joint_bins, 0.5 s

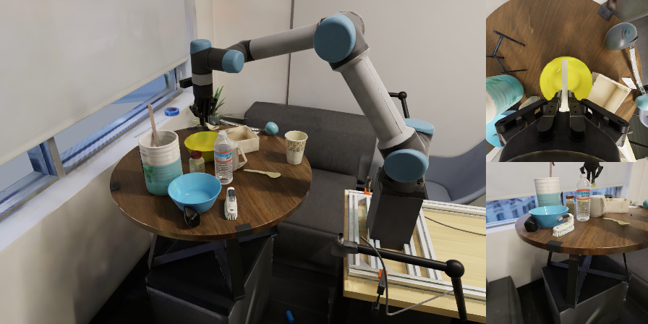R joints -194 -52 70 -108 -90 13, 745 -52 158, 1 0 -100, -46 -89 0, 12. Camera 313 1155 733, 19 -84 -51, -97 -22 0

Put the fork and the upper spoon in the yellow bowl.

128 128 130 125 128 128 0
